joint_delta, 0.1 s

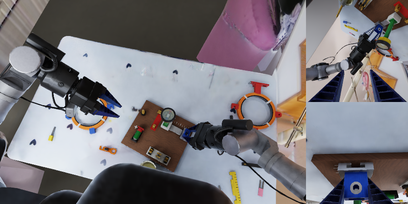R joints -50 -58 73 -89 -92 31 43, 362 -115 40, 14 48 -86, -96 26 0, 34. L joints -29 62 -10 -97 120 87 -50, 319 148 306, -16 -80 -58, 87 17 -47, 46. Camera 140 -12 915, 36 8 -93, 23 -97 0

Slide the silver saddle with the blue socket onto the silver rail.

R496506503501508500511466 L500500500500500500500501
